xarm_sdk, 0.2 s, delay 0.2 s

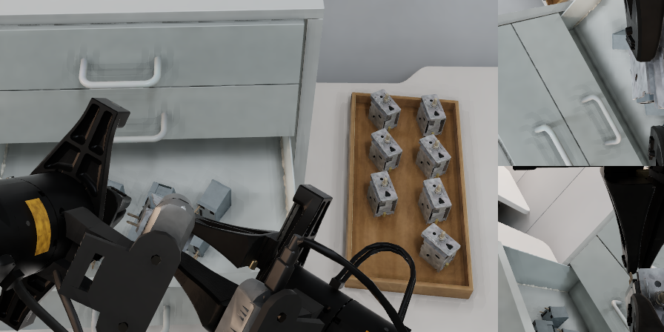R 289 36 288, 61 80 -2, 59 -44 68, 22. L 317 89 296, 63 -28 -72, -59 44 -68, 3. Camera -1 -3 765, 60 -1 -80, -1 -100 1
right.set_servo_cartesian([289.5, 35.8, 288.2, 91.7, -47.4, 141.5])
right.set_gripper_position(189)
left.set_servo_cartesian([316.6, 89.4, 295.9, -136.8, 6.4, -121.0])
left.set_gripper_position(24)

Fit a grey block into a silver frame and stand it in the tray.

right.set_servo_cartesian([289.3, 36.0, 288.2, 91.7, -47.4, 141.5])
right.set_gripper_position(0)
left.set_servo_cartesian([316.8, 93.2, 302.0, -136.5, 6.2, -120.6])
